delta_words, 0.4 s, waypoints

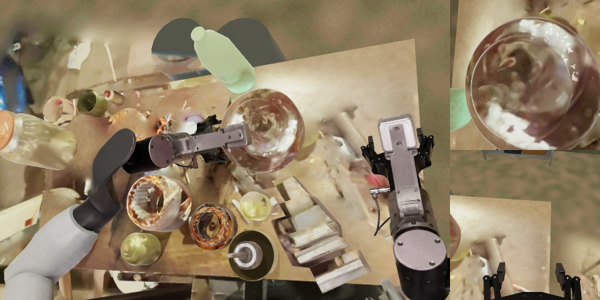R 0 718 184, -6 59 81, 100 0 7, 71. L -366 798 250, 16 93 33, 9 32 -94, 71. Camera 837, -39 88 25, 91 41 0

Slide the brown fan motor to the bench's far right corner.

L right 75 up 3 away 1 tipnear 1 ccw 4 tipright 8
